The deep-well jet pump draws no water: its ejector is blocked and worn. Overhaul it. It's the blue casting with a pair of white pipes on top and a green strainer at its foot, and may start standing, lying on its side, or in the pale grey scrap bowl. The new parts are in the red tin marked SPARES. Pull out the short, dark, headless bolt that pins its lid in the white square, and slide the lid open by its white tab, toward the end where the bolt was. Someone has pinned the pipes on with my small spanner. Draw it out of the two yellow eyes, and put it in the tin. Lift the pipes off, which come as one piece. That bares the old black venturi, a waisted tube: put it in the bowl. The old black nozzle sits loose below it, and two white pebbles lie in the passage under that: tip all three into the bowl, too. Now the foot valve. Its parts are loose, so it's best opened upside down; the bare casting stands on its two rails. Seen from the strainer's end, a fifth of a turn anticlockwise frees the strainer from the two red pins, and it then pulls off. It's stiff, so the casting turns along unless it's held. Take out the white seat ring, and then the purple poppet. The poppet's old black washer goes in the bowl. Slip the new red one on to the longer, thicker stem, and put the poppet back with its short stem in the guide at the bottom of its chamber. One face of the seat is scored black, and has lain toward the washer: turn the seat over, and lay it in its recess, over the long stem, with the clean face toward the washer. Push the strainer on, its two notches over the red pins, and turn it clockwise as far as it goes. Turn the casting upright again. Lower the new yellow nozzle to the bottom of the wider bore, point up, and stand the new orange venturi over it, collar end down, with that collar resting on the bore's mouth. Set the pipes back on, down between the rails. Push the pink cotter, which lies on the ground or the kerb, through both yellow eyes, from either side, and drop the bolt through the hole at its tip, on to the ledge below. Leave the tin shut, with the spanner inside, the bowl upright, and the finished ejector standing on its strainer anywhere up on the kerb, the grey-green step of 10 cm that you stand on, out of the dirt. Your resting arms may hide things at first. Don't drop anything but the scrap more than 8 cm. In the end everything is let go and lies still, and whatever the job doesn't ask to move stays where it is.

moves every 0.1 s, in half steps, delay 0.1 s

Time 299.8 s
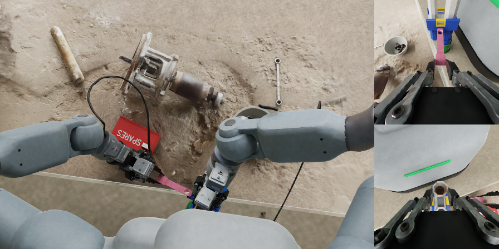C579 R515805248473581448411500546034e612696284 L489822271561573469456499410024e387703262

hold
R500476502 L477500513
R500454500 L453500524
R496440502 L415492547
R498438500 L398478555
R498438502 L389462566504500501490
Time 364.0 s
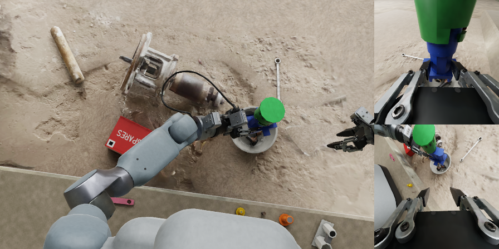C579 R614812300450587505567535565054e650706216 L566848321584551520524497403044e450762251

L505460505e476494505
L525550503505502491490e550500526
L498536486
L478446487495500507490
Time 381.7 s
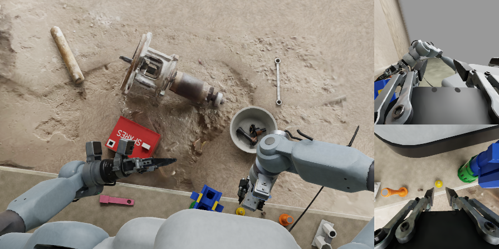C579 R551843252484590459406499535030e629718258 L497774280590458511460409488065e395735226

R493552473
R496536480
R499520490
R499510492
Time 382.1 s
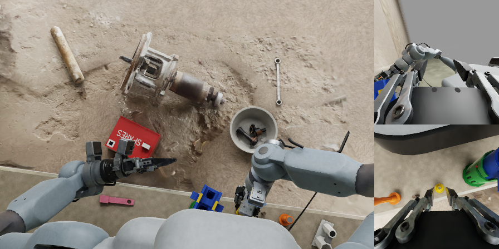C579 R550852248484590459406499535030e625724258 L497774280590458511460409488065e395735226

R498504496500502500470
R498502498500502500470
R500502498500500500480
R500502498500500500488
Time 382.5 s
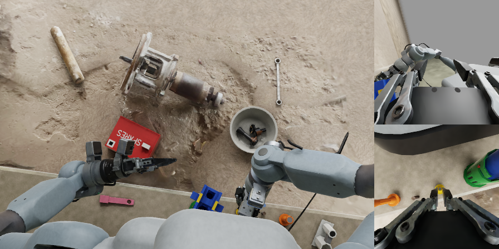C579 R550853247484590459407499536012e625724258 L497774280590458511460409488065e395735226

R500502498500500500488
R500502498500500500488
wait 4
R498468500
R498434500
R484400530500502502490
R469384558
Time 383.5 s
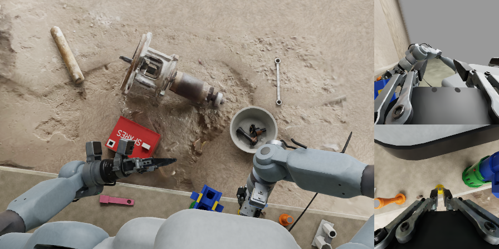C579 R550845247485590458407501536012e628720258 L497774280590458511460409488065e395735226

R462380581502504502490
R464382583e504464520
R464384583502504502490e500466520
R460384582502506504490
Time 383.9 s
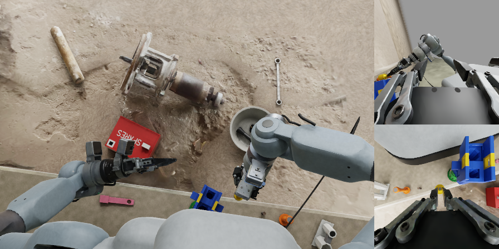C579 R545822261483589458408501539012e629712262 L497774280590458511460409488065e395735226

R436404540504508501490
R413426499504510500490
R411458450500506502490
R424484443500504502490
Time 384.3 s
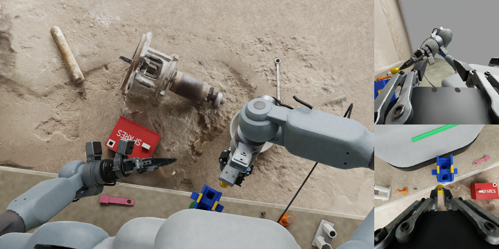C579 R532806267481590461411500546012e626708267 L497774280590458511460409488065e395735226

R458496457e482504514
R485496480e493494509
hold
hold
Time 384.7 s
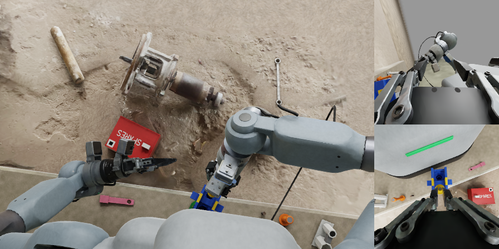C579 R524805261479590461412500547012e623710270 L497774280590458511460409488065e395735226

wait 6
R490502481
R479504462
R469506443
R468506437500496502490
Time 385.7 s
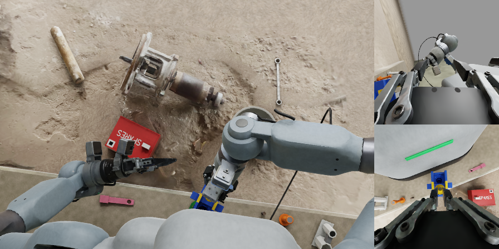C579 R522805256480590462412500547012e622711270 L497774280590458511460409488065e395735226

R476516451
R484524466
R492532485
R498536496
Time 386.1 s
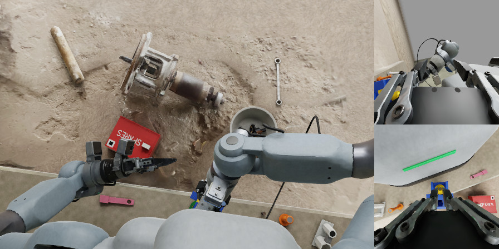C579 R518809248479590462411499546012e620715270 L497774280590458511460409488065e395735226

R500524502
R500510500
hold
hold
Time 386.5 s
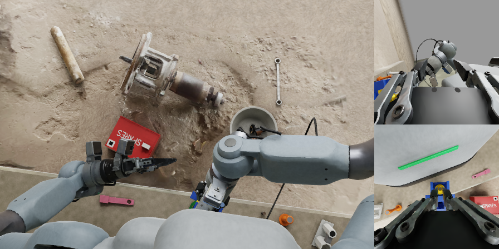C579 R518812248480590461411499546012e619717270 L497774280590458511460409488065e395735226

R498508502
R498514502
R500514500
R500514500
R500516500502500498490
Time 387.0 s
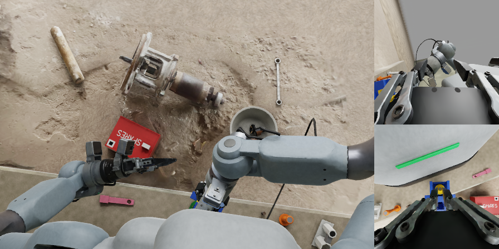C579 R518814248479590461411499546012e618717270 L497774280590458511460409488065e395735226

R500514502
R498514500
R498516502
R500514500
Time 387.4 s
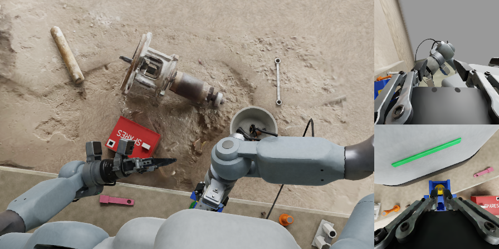C579 R518817248480590462411500546012e617719270 L497774280590458511460409488065e395735226

R500514500
R500514500
R500514500
R500514502
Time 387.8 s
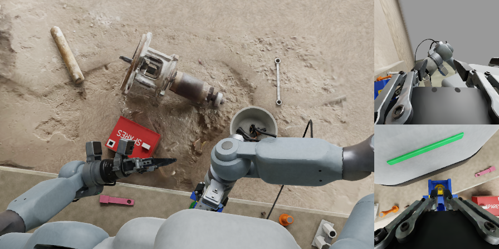C579 R518819248480590462411500546012e617720270 L497774280590458511460409488065e395735226

R500516502
R500514502
R500514500
R498516500
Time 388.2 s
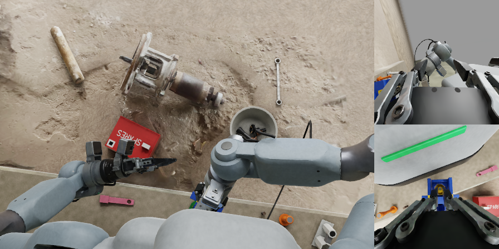C579 R518821248480590462411500546012e616721270 L497774280590458511460409488065e395735226

R498514500
R500508502
hold
hold
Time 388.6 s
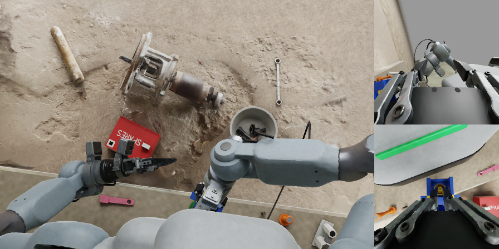C579 R518823248480590462411500546012e616721270 L497774280590458511460409488065e395735226

hold
R500502502500500500514
R500500500500500500505
hold
hold
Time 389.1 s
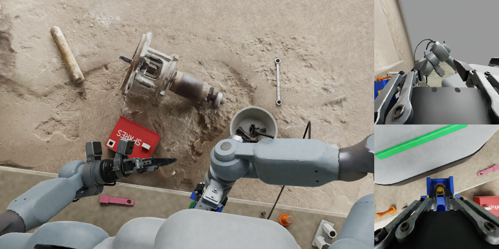C579 R518824248480590462411500546016e616721270 L497774280590458511460409488065e395735226

hold
hold
R498474500
R498448500
R507424505500506504516
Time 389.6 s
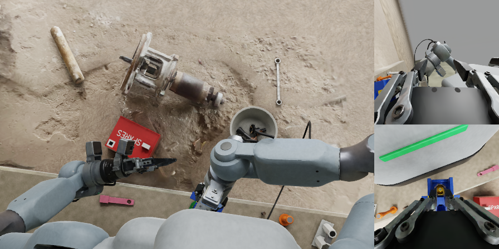C579 R518821248481590462411500546016e617720269 L497774280590458511460409488065e395735226

R517416508501512506516
R548444516501536510512
R571472524500554514500
R589488521498564514500
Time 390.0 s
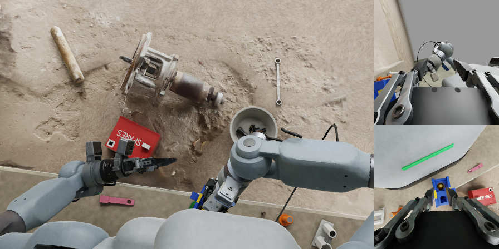C579 R524808251469589467421495561031e630712259 L497774280590458511460409488065e395735226

R583488522498564514500e596450333
R587492518498562514500e575444336
R585496516498562516500
R587506505498564514500
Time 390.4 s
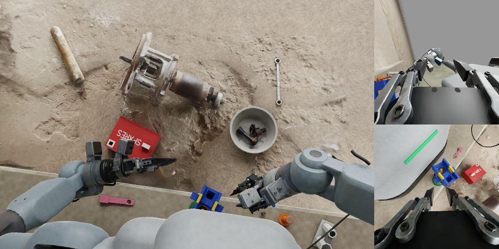C579 R541807256448584486457489590031e649701228 L497774280590458511460409488065e395735226

R588516497498564514500
R588532481496562515500
R591544471496562513500
R591560455494564513500
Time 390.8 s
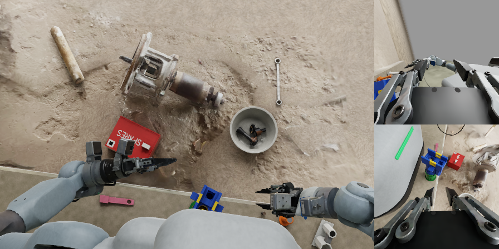C579 R556808257437578509497486599031e653689207 L497774280590458511460409488065e395735226

R590570443494564515500
R590584429494562513500
R591592420494562513500
R589594417494560513500
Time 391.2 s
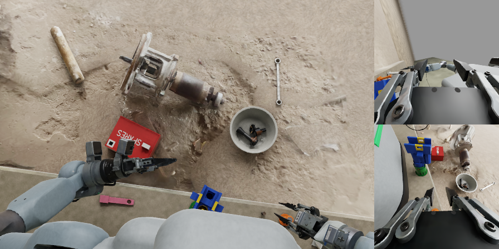C579 R574821249440569541548490587031e653688203 L497774280590458511460409488065e395735226

R590594414494560513500
R578580426493550511500e481582492
R563568436493540509500e479570480
R539538469498524502500
